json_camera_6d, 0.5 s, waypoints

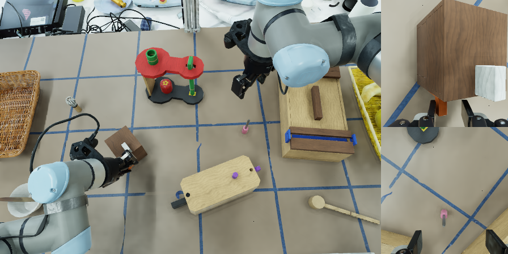R 171 -110 698, 4 41 91, 79 -57 22, 77. L -189 122 774, 31 4 95, 67 -71 -19, 34. Camera 817, -4 -41 -91
{"right": {"position": [0.171, -0.110, 0.698], "rotation": [-0.609, -0.712, 0.349, 0.792, -0.570, 0.220], "gripper": 0.077}, "left": {"position": [-0.189, 0.122, 0.774], "rotation": [-0.673, -0.699, 0.243, 0.674, -0.714, -0.189], "gripper": 0.034}}

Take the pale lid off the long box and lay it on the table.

{"right": {"position": [0.171, -0.109, 0.698], "rotation": [-0.609, -0.712, 0.349, 0.792, -0.570, 0.219], "gripper": 0.077}, "left": {"position": [-0.200, 0.126, 0.760], "rotation": [-0.673, -0.699, 0.243, 0.674, -0.714, -0.189], "gripper": 0.034}}
